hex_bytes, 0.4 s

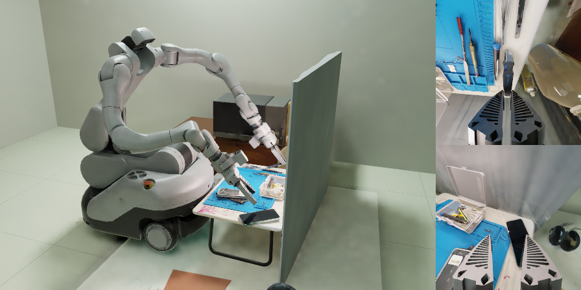R 153 787 1503, 65 76 -3, -2 -2 -100, 90. L 359 811 1960, 58 80 -14, 23 0 97, 18. Camera 867, 0 34 94, 100 0 0

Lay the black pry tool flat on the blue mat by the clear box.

8008008008008008003D47417FC82D8068B17F8E2C
